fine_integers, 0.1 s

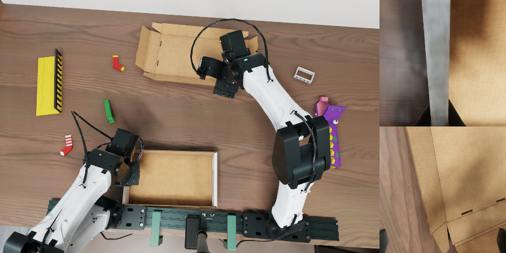R 456 -69 111, 40 14 -91, 91 -19 37, 90. L 120 216 44, 2 0 -100, 4 -100 0, 8. Camera 10 23 925, 31 1 -95, 6 -100 1
45586,-6884,11089,22272,18959,5965,8962,12012,21619,4391,31375,599,335,848

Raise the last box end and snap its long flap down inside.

47022,-6407,10150,20990,20544,6595,9050,10947,21825,3768,31386,328,-108,0
